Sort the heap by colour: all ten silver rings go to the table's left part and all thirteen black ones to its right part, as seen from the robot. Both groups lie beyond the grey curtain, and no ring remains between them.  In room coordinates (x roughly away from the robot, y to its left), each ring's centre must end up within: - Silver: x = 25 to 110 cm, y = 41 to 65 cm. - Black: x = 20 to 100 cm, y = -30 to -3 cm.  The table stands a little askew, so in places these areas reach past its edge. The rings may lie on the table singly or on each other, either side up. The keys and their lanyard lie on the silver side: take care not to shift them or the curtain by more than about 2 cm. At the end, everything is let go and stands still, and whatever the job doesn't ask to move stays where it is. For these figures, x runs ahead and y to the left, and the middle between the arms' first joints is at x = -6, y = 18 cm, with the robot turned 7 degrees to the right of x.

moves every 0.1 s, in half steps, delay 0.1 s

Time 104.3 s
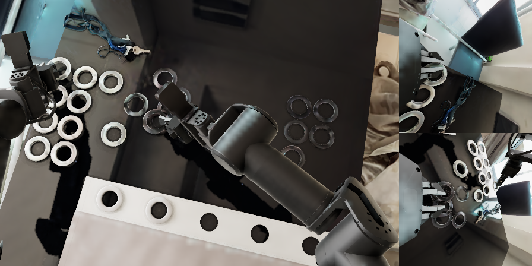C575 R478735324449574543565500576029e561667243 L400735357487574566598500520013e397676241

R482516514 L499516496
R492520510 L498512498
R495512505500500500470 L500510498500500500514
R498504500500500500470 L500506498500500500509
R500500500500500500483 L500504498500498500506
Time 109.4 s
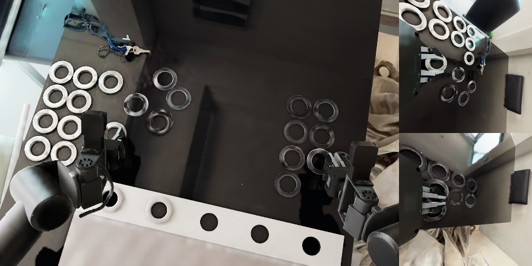C575 R583735294503574567600500495010e605659184 L448733309505574567599502490029e391677211

L508502488
hold
hold
hold
hold
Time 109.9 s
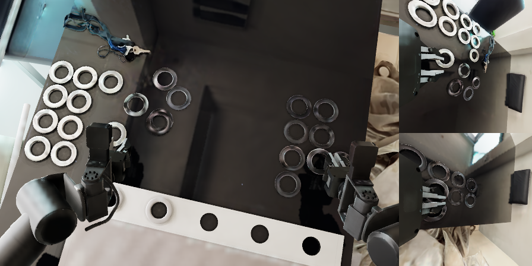C575 R583735294503575567600500495010e605659184 L450734305506574567600501491029e392677207

hold
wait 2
R500508500 L504512528
R500514500 L505526554
R498514500 L502524551
R498510500 L502520528
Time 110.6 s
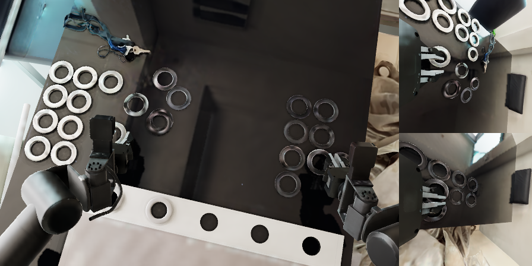C575 R584737294504575566600499495010e605660184 L451737311506574567600500491029e394679211

R498510502 L503522514
R498506502502500502514 L502514508498500498471
R496502503502500502509 L501506504500500498471
R498502500500500500506 L498502502500500500483
L498502498500500500488
